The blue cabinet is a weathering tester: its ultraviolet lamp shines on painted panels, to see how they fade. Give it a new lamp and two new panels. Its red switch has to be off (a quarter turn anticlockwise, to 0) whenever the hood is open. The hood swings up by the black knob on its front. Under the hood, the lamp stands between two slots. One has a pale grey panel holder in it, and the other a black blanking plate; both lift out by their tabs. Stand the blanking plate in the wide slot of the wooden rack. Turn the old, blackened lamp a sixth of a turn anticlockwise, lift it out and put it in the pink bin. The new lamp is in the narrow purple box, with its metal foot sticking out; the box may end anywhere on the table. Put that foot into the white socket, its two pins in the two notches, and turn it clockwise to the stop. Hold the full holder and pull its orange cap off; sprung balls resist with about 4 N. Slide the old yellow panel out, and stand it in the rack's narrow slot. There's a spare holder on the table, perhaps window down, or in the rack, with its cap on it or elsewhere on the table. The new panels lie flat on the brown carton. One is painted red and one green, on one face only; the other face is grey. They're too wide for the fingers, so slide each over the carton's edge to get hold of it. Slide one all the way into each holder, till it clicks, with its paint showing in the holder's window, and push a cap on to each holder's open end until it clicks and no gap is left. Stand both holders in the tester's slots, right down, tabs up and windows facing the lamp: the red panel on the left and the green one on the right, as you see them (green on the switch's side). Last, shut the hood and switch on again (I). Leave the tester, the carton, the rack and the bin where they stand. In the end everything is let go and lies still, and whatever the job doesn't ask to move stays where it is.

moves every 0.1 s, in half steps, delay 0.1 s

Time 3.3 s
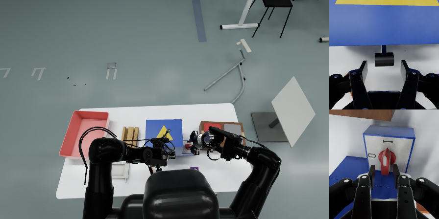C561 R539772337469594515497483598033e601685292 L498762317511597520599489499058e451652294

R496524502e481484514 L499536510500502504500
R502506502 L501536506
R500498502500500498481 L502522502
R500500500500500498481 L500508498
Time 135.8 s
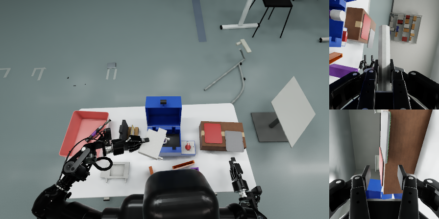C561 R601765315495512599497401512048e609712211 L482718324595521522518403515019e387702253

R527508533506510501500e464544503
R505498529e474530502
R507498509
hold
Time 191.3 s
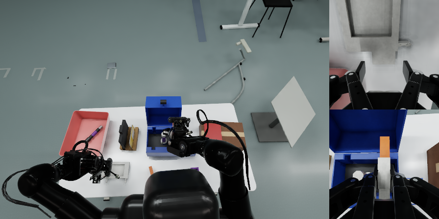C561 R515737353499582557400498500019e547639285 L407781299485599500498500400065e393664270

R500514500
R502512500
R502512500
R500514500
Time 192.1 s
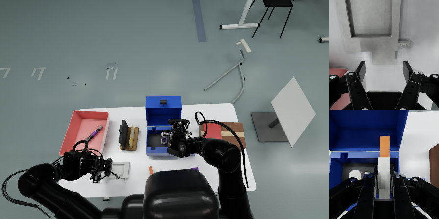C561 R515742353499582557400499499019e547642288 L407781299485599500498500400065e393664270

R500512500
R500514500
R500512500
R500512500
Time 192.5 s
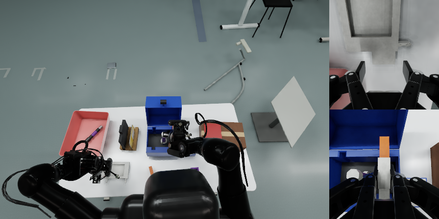C561 R515744353499582557400499500019e547644290 L407781299485599500498500400065e393664270

R500514500
R500512500
R500512502
R500514502e509514513
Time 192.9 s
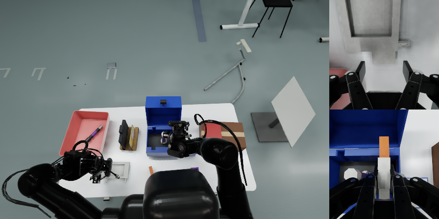C561 R515747353499582557400499500019e546645291 L407781299485599500498500400065e393664270

R500512500e509512513
R500512498
R500512500
R500512500
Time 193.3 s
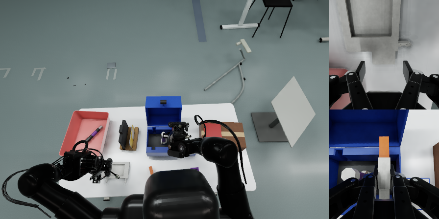C561 R515749353499582557400499500019e547648292 L407781299485599500498500400065e393664270

R500510500
R500508500
R500508500
R500506500e513512511 Le500500500
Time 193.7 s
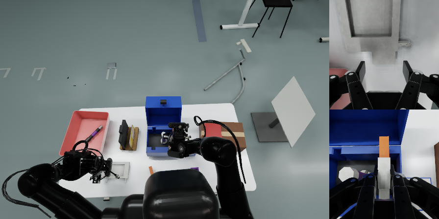C561 R515751353499582557400498500019e547649293 L407781299485599500498500400065e393664270

R500508500
R500500500500500500490
hold
R500500498
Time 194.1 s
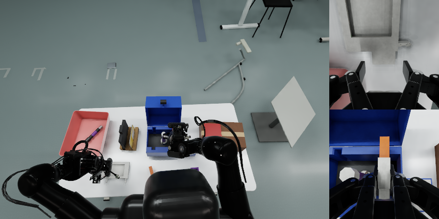C561 R514751353498582558400499499019e548650294 L407781299485599500498500400065e393664270

hold
R500500498500500500520
R500500498500500500520
R500500498500500500516
hold
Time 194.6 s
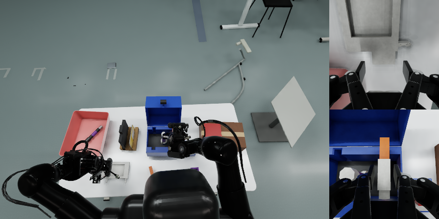C561 R515751353498581558400499499036e548650294 L407781299485599500498500400065e393664270

hold
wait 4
R501484488
R500466478
R500458474
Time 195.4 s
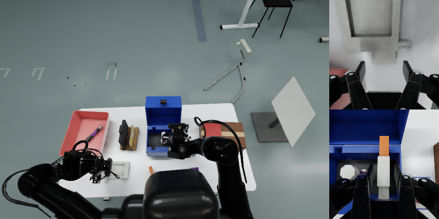C561 R515750352499582558400499499037e548649294 L407781299485599500498500400065e393664270

R500458474
R502476484
R500492496e495490489
Re493496493
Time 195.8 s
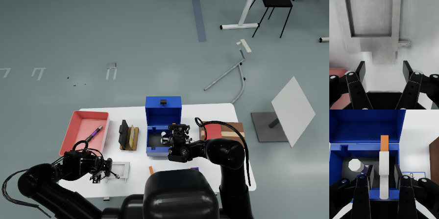C561 R515743347498581558400499499037e550643290 L407781299485599500498500400065e393664270

hold
hold
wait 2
R498500502498498502500e506500503
R495498508497494506500e523504510
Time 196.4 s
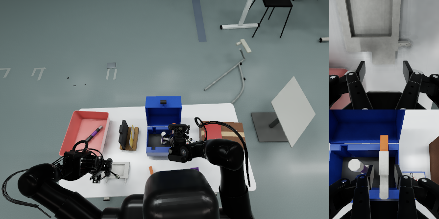C561 R515743347498582558400499498037e551642289 L407781299485599500498500400065e393664270

R494492518499490510500e548510519
R496492522499486514500e570516525
R505490531498484516500e586522524
R523490536498484516500e599528519
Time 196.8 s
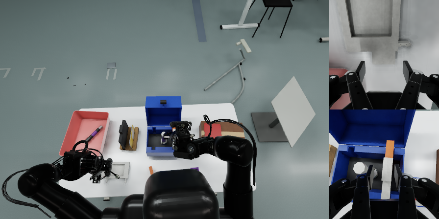C561 R514741351487581556401492488037e560644292 L407781299485599500498500400065e393664270

R540490540503486514500e607534512
R559492540505488511500e606538502
R571496537505492507500e601538493
R579500534508496505500e590536484
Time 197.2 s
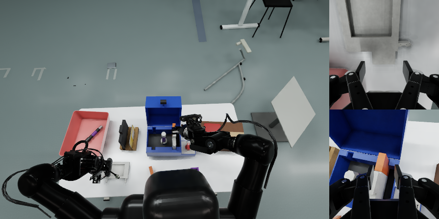C561 R522739358474579556404486475037e580651294 L407781299485599500498500400065e393664270

R578502527506498501500e574532481
R567506516504500498500e556524481
R541502512e533514487
R518502504e515506493
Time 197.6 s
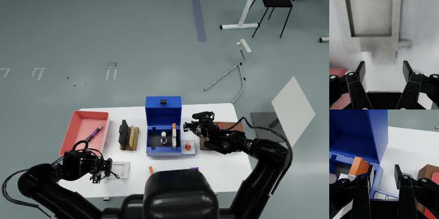C561 R535740363473576559405487472037e593656291 L407781299485599500498500400065e393664270

R504500502
hold
hold
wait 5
R517502508502496500479
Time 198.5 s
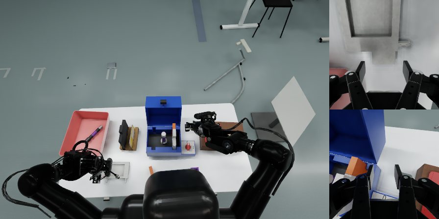C561 R537740363473576559405487473037e595657290 L407781299485599500498500400065e393664270

R533506515504494498479
R566520528506494499479
R583526534510490499489
R605532536513492495486
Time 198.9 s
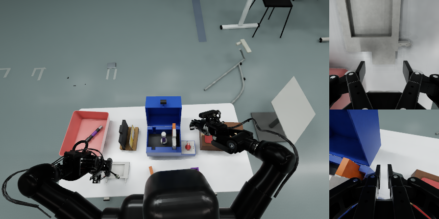C561 R544741368468573561407489465012e599659289 L407781299485599500498500400065e393664270

R607532536513492495492
R607534534515492495500
R609536532515492493500
R586550522513494493500
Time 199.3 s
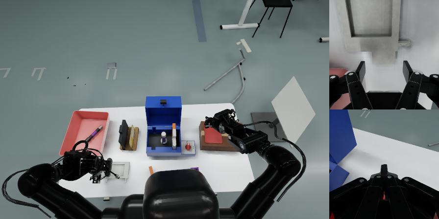C561 R564747375465567566410496457000e605665286 L407781299485599500498500400065e393664270

R565560516511496495500
R528562503
R510554499
R496528498
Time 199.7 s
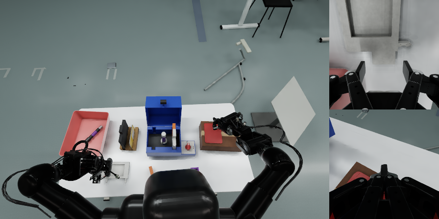C561 R575757378465564569411501454000e606673288 L407781299485599500498500400065e393664270

R496510500
R496500502
R496500502
hold
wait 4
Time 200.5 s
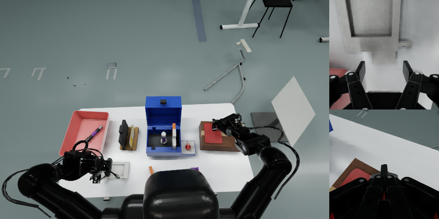C561 R575759378465564569411501454000e605675289 L407781299485599500498500400065e393664270

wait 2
R500506500
R500512502
R500510502
R500508500
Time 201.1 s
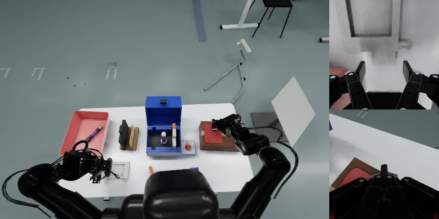C561 R575761378465564569411501454000e605676289 L407781299485599500498500400065e393664270

R500508500
R500510500
R500510500
R500510500
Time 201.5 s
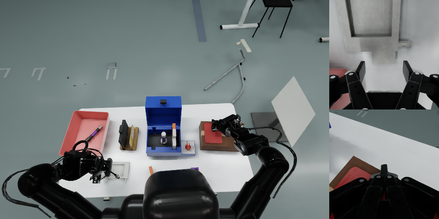C561 R575763378465564569411501454000e604678290 L407781299485599500498500400065e393664270

R500510500
R500510500
R500514496
R501516494
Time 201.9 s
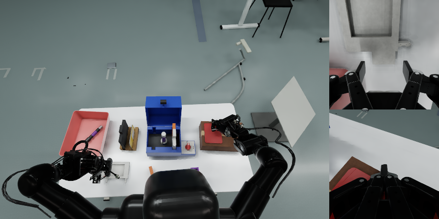C561 R575763379465563570411501454000e604679290 L407781299485599500498500400065e393664270

R500500500500500500500
R500500500
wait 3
R500500498
R499500490
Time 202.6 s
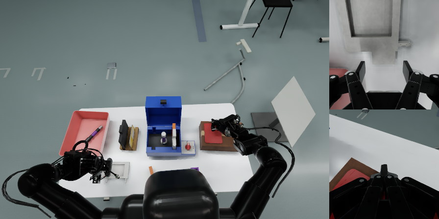C561 R575763379465562570411501454000e604679291 L407781299485599500498500400065e393664270

R500500484
R503500468
R502500460
R503500466
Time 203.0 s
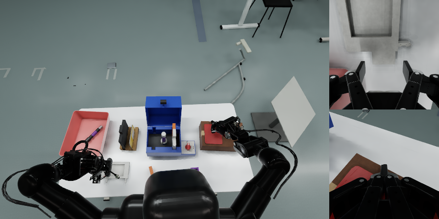C561 R574763375465562570411501454000e605677289 L407781299485599500498500400065e393664270

R502500474
R502500476
R502500476
R504500480
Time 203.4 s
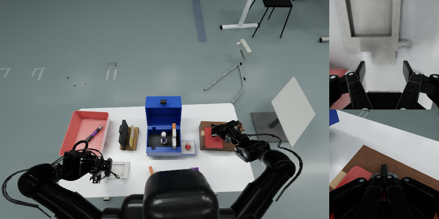C561 R574763370465563570411501454000e608675286 L407781299485599500498500400065e393664270

R503500484
R503500490
R501500488
R501500486
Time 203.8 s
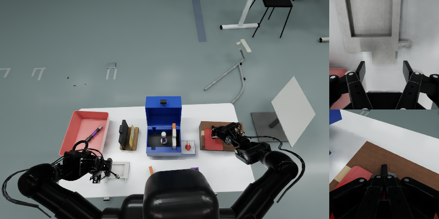C561 R574763367465563570411501454000e609674285 L407781299485599500498500400065e393664270

R503500486
R505500492
R504500496
hold
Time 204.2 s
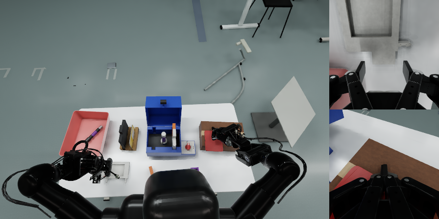C561 R574763365465563569411501454000e610674284 L407781299485599500498500400065e393664270

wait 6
R500482504
R499464508
R473454528508502517514
R448456539515504534507
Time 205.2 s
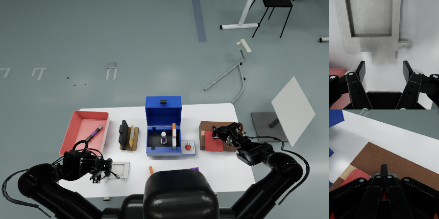C561 R573759366464561570411499455001e610673284 L407781299485599500498500400065e393664270

R428470541518504546506
R416480540521504554500
R423486525519506558510
R435486510514508560510
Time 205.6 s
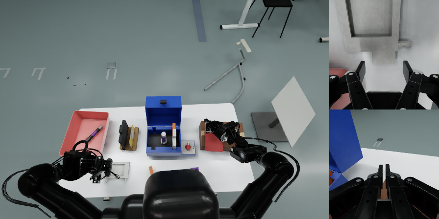C561 R560751374449535579414475456009e608682286 L407781299485599500498500400065e393664270

R455480492510510559511
R468476479508510559506
R491468463504514559512e521572450
R505464452500514560509e528564436
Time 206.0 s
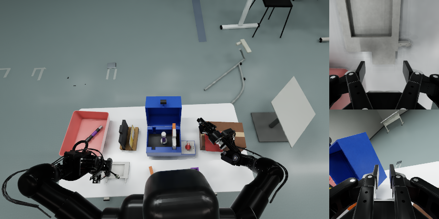C561 R552746372446506584429443458022e608697283 L407781299485599500498500400065e393664270

R534458439494518560514
R549460428489518557510
R558468419483518551514
R564478416480520546510
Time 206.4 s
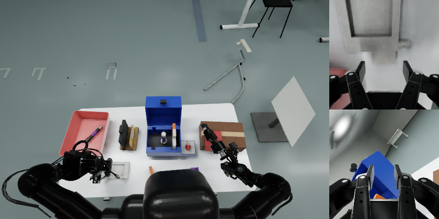C561 R559739358458490590455416469039e616705268 L407781299485599500498500400065e393664270

R565496410476520540510
R561510407473520536506
R551530408473520530500
R543544408473518526500e498502391
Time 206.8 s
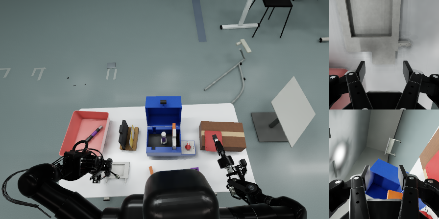C561 R571740339472497596477403490050e622705245 L407781299485599500498500400065e393664270

R534564417476518522500
R527578426480518518500
R515588443489514515500
R514592457495514516500
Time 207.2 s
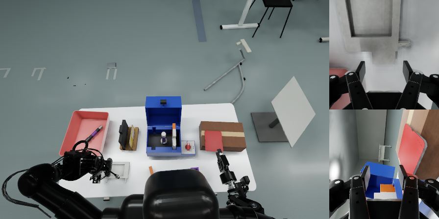C561 R576754323482508598492401506050e618709227 L407781299485599500498500400065e393664270

R511564493497512510500
R508536521499510506500
R502508522e474526494
R503502508e481512486
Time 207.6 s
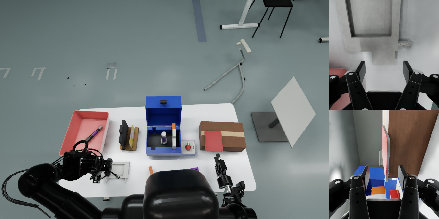C561 R577765322487509599498400508050e609719219 L407781299485599500498500400065e393664270

R508500501
R504502500
hold
hold
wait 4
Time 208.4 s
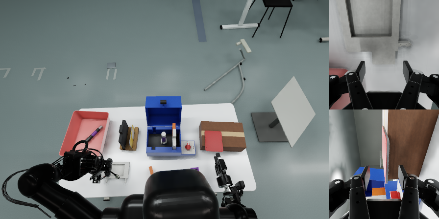C561 R577766322488508599499400508050e607721218 L407781299485599500498500400065e393664270

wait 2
R499500514 L498510500
R495500528 L498520502
R494498540 L500530500
R494498544500502500500e477528508 L500534500e523508534
R494498542e472528503 L498532498e527504537
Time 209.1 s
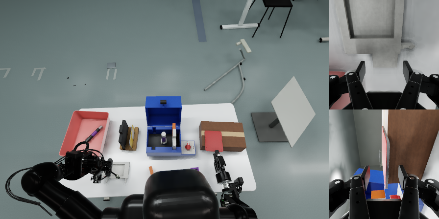C561 R576766328488509599498400509050e606723220 L406785299485599501498500400065e394666273

R496496538 L494526501
R498498522 L498514502
R497496508 L500506498
R498498502500500500460 L502502500500500498460
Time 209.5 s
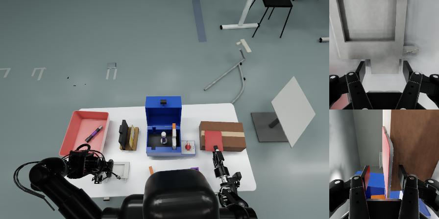C561 R576766333489509599499400509050e603727222 L406790299484599500498500400065e397667277

R498498502500500500460 L500502500500500498460
R498498502500500500462 L498500500500500500460
R498498502500500500481 L498500500500498500460
R498498502502500500495 L498500500500498500460
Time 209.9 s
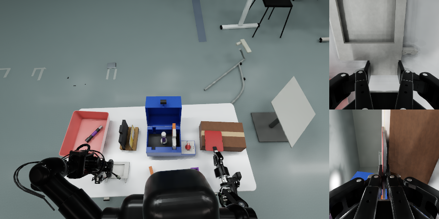C561 R576766333489509599498400509006e603727222 L406790299485599500498500400045e397667277

R498498502502500500495 L498500500500500500460e506496505
R498498502500500500495
R498496502
R498496502
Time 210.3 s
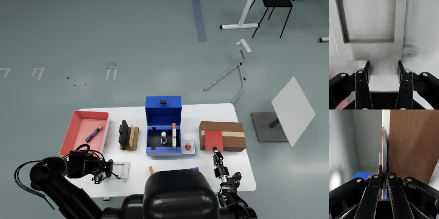C561 R576766333489509599498400509006e603727222 L406790299485599500498500400045e398667278

hold
hold
R498486502 L500480500
R500478500 L500462500
R500466500 L506438505
